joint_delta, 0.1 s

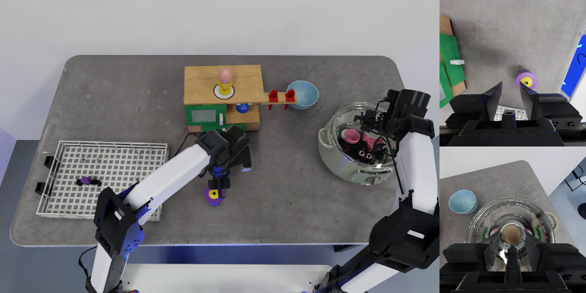R joints -20 101 92 -43 -2 0, 444 -464 184, 54 -20 -82, -34 -94 0, 45. L joints -46 119 109 -71 -5 40, 316 6 110, 13 -3 -99, -99 -9 -12, 38. Camera -4 8 915, 46 -1 -89, 0 -100 1

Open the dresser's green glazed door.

R500504508485497501455 L511536575507453305498
